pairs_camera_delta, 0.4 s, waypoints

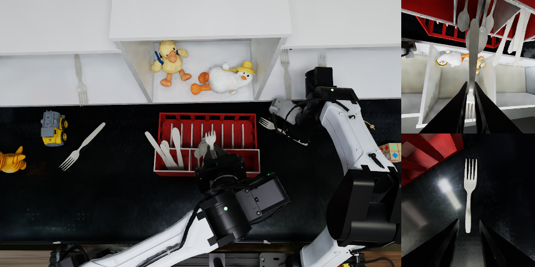R 271 -12 822, -5 23 97, 48 -85 22, 32. L 28 38 636, -19 -61 77, -96 26 -3, 11. Camera 848, -2 -27 -96

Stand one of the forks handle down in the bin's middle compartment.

R: grip=-1 | L: position x=+4 y=+19 z=+62 rotation rx=+1.8 ry=-5.8 rz=+2.7 grip=-5
